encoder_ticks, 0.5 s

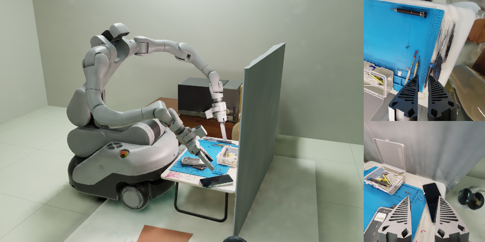R joints -36 -33 -25 -105 52 -60 -22, 609 -147 80, 62 19 -76, 32 -95 2, 90. L joints -36 51 124 -70 43 -34 -17, 582 304 40, 26 -15 -95, -17 96 -20, 32. Camera 968 -1615 867, -31 88 -34, 94 34 0
1642,1673,1759,850,2643,1364,1801,90,1638,2625,3461,1250,2535,1662,1850,32

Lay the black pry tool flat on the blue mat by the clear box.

1642,1673,1758,850,2643,1365,1801,91,1639,2552,3455,1340,2588,1610,1790,32
